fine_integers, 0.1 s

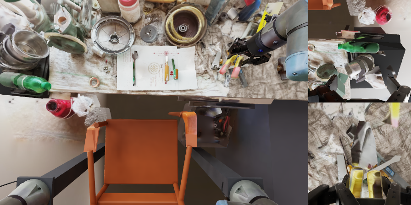R 605 -416 78, 0 0 -100, -47 -88 0, 61. L 371 538 410, 46 1 -89, 1 100 2, 87. Camera 374 -61 625, 8 0 -100, 0 -100 0
60486,-41597,7831,30456,-7694,-73,6076,37094,53824,40974,221,26678,215,8742

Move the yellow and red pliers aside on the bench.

60484,-42258,7924,30457,-7695,-52,2097,37096,53824,40976,221,26678,215,8746
